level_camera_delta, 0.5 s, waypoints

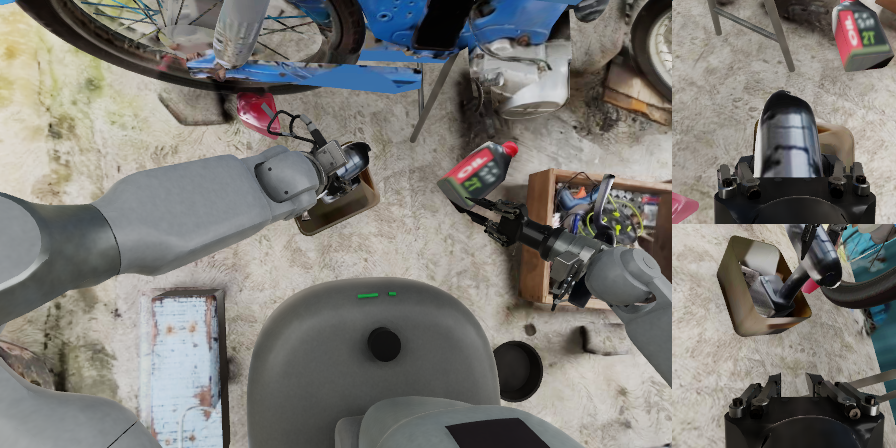R 392 778 83, -58 67 46, -2 -58 81, 27. L 115 800 161, 39 88 27, 55 1 -84, 68. Camera 1021, 13 99 5, 99 -13 0

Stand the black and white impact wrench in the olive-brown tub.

R500500500500500500501 L493494520504500499459
